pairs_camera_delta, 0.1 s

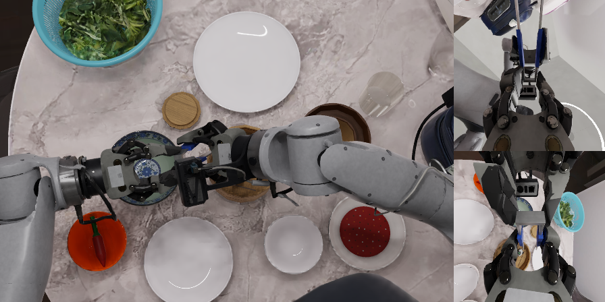R -64 2 944, -78 -1 63, -17 -96 -23, 43. L -79 17 886, 98 -17 11, -14 -97 -21, 27. Camera 1153, 0 -22 -98

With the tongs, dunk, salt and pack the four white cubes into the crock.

R: position x=+0 y=+0 z=+0 grip=-3 | L: rotation rx=+0.1 ry=+0.0 rz=+0.0 grip=-17
